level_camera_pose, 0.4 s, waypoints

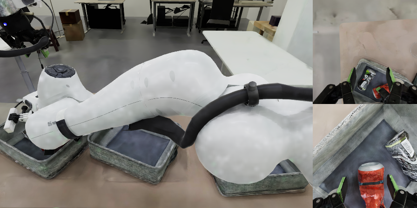R -383 515 461, -43 90 10, -32 -26 91, 79. L -424 253 647, 0 93 37, 100 0 -1, 62. Camera 553, 1 59 81, 100 -1 0
R404629365457590510468474591079 L394563412500593537600500499062

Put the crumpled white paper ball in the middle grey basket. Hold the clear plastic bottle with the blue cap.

R404626365457590510468474591078 L394563412501593537600500499063
